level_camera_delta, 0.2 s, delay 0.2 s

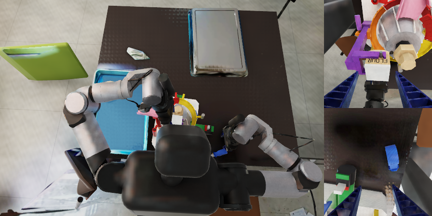R 318 1196 259, -4 100 4, 7 4 -100, 54. L 38 975 321, 24 96 -10, 14 7 99, 66. Camera 1341, -1 94 35, 100 1 0

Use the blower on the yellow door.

R518534483499487493499 L498493502500500500501
